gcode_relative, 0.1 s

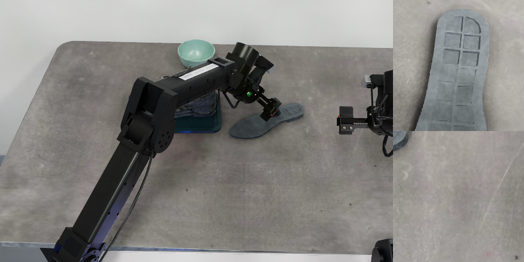R 329 -312 161, 64 -1 -77, -2 -100 -1, 87. L 486 -114 72, 30 -61 -73, -85 -52 8, 86. Camera -318 63 822, 68 1 -73, 2 -100 0

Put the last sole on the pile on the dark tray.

T1 G91 G1 X0.0 Y0.0 Z0.0 A0.0 B0.0 C0.0 S87.3
T2 G91 G1 X1.2 Y-3.8 Z-8.4 A0.3 B-0.6 C-0.7 S87.6
